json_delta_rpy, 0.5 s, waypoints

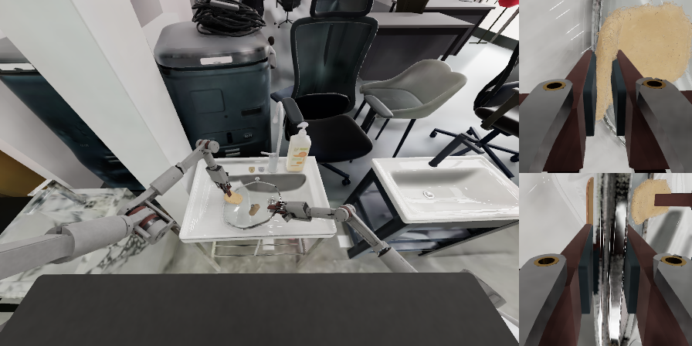R 499 -63 22, 38 71 -60, 33 50 80, 13. L 617 162 -33, -17 -24 -96, -46 -84 29, 8. Base. Head 0 52. Camera 115 -1 778, 62 -1 -78, 0 -100 0

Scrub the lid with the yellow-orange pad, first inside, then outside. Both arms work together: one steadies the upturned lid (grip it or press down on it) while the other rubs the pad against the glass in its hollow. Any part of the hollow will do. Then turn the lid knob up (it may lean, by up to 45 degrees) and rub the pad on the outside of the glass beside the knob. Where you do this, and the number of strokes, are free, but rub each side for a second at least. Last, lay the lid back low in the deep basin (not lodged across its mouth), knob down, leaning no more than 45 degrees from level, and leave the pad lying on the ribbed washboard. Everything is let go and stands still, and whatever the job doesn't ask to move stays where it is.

{"right": {"position": {"x": -0.1, "y": -0.3, "z": -0.3}, "rotation": {"roll": -0.1, "pitch": -0.1, "yaw": 0.1}, "grip": 0.00}, "left": {"position": {"x": -23.2, "y": -35.8, "z": 5.7}, "rotation": {"roll": 0.0, "pitch": 0.8, "yaw": -0.4}, "grip": 0.00}, "head": {"pan": 0.0, "tilt": -0.1}}
